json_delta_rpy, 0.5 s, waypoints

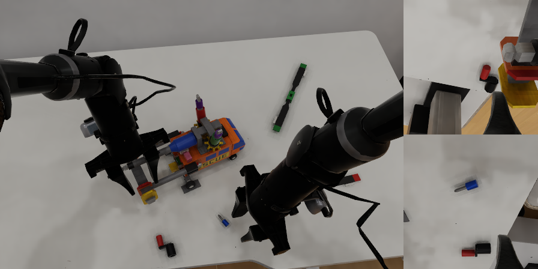R 194 -71 108, -7 35 -94, -98 -19 0, 38. L 293 102 115, -38 -18 -91, 37 -93 3, 39. Camera 19 24 718, 51 -6 -86, -11 -99 0

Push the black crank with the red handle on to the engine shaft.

{"right": {"position": {"x": 0.5, "y": 110.4, "z": -49.8}, "rotation": {"roll": -0.4, "pitch": -0.3, "yaw": 0.0}}, "left": {"position": {"x": 2.5, "y": 63.0, "z": 63.7}, "rotation": {"roll": -4.0, "pitch": -20.0, "yaw": -8.7}, "grip": 0.39}}
